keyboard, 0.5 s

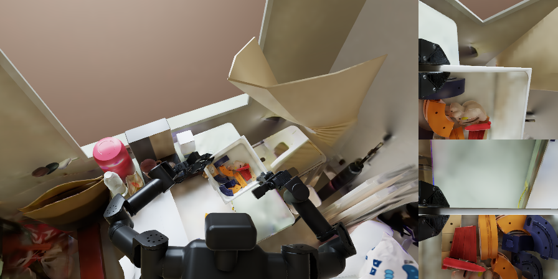R 282 1248 568, -18 90 39, -55 -42 72, 10. L 14 1210 696, 71 42 56, 52 22 -83, 10. Camera 1516, 0 83 56, 100 0 0

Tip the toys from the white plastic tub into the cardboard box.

R> a18 r4 w10 i5 q1 l1 x10 L> a21 r12 w2 i5 q1 l1 x10
